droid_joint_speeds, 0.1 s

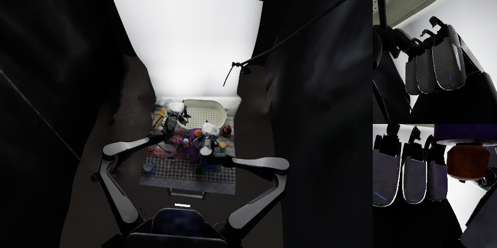R joints -17 -73 43 -82 -78 60, 453 -59 120, 37 68 -64, -88 48 0, 71, tips 33 120 73, 35 23 80, 22 74 7, 37 72 -7, 50 71 -23. L joints 19 -85 82 -78 -40 113, 592 11 102, 23 -69 -69, 97 16 16, 13, tips 25 -89 76, 25 -49 77, 19 -76 9, 34 -74 0, 49 -77 -18. Camera -94 -8 1162, 52 1 -86, 4 -100 1

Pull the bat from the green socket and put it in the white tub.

[0.00, 0.00, 0.00, 0.00, 0.00, 0.00, 0.71, 0.000, 0.000, 0.000, 0.000, 0.000, 0.000, 0.000, 0.000, 0.000, 0.000, 0.000, 0.000, 0.000, 0.000, 0.000, -0.03, -0.52, 0.73, -0.12, 0.04, 0.65, 1.00, 0.000, 0.000, 0.000, 0.000, 0.000, 0.000, 0.000, 0.000, 0.000, 0.000, 0.000, 0.000, 0.000, 0.000, 0.000]
